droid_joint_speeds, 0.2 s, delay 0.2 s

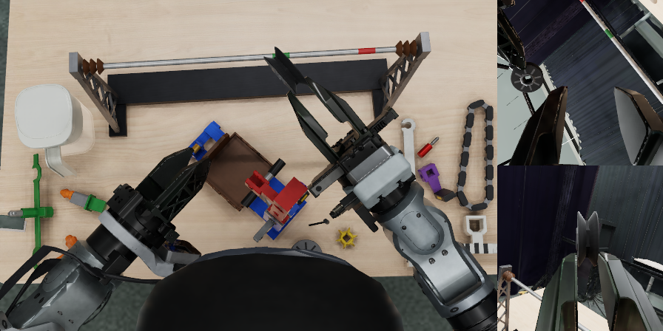R joints -11 -31 26 -21 14 -22 7, 269 -29 326, 68 66 32, 64 -74 21, 14. L joints -9 80 -64 -39 90 42 10, 219 79 253, 77 -64 -7, 37 53 -76, 36. Camera 109 20 821, 18 0 -98, 2 -100 0

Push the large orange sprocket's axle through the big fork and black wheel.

[0.00, 0.00, 0.00, 0.00, 0.00, 0.00, 0.00, 1.00, 0.42, -0.13, -0.10, 0.18, -0.28, 0.31, 0.37, 0.56]
